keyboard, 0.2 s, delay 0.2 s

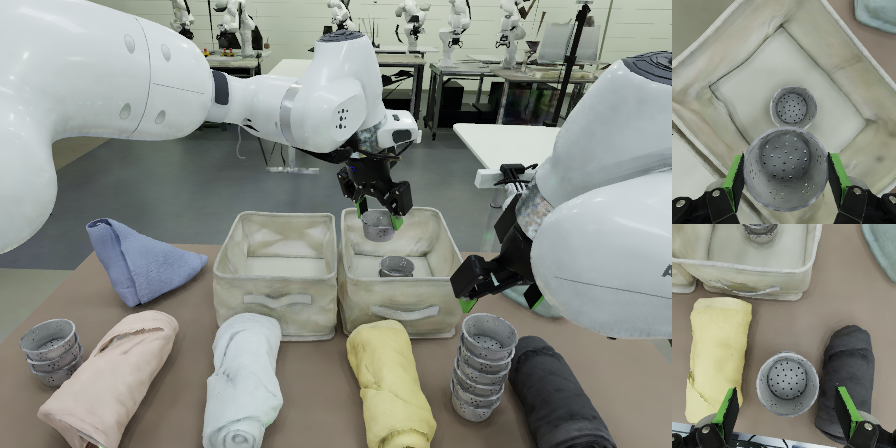R 219 356 441, -6 91 42, 99 0 14, 87. L 91 372 704, 26 94 23, 75 -5 -66, 74. Camera 562, 1 48 88, 100 -2 0

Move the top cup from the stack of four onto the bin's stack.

L> x40
